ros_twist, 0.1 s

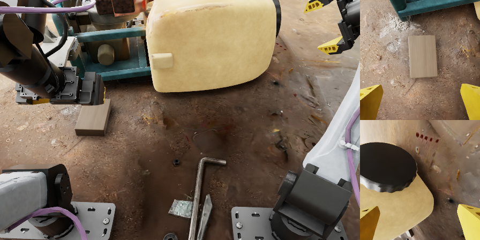R 467 -354 150, 48 55 -68, -45 -51 -73, 93. L 206 215 136, 46 -1 -89, 1 -100 2, 93. Camera -155 -19 498, 65 2 -76, 3 -100 0

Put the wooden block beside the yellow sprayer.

right_twist: {linear: {x: 0.124, y: 0.000, z: -0.102}, angular: {x: 0.61, y: 0.09, z: -0.29}}
right_gripper: {position: 0.093}
left_twist: {linear: {x: -0.041, y: -0.023, z: -0.094}, angular: {x: 0.01, y: -0.05, z: 0.04}}
left_gripper: {position: 0.093}
